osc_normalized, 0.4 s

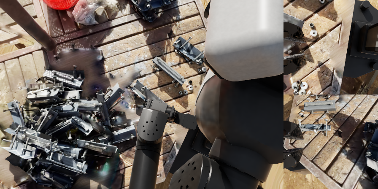R 157 -361 118, 4 50 -87, -18 -85 -50, 18. L 136 98 46, -13 0 -99, -15 99 2, 26. Camera 171 210 1165, 7 -15 -99, -90 -45 0

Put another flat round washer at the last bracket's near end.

[0.000, 0.000, 0.000, 0.000, 0.000, 0.000, 0.61, -0.004, 0.360, -0.035, -0.013, 0.004, 0.361, 0.44]
